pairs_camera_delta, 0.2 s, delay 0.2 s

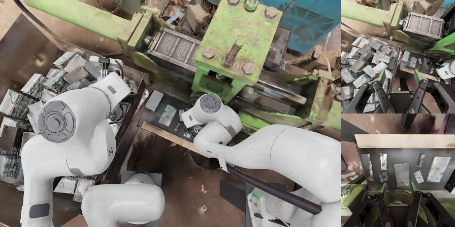R 138 37 952, 2 21 98, -93 -36 10, 73. L -170 -71 646, 5 -26 96, 99 10 -3, 88. Camera 996, 0 -25 -97

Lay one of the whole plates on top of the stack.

R: position x=-13 y=-5 z=+10 rotation rx=+0.2 ry=-0.9 rz=-3.1 grip=+1
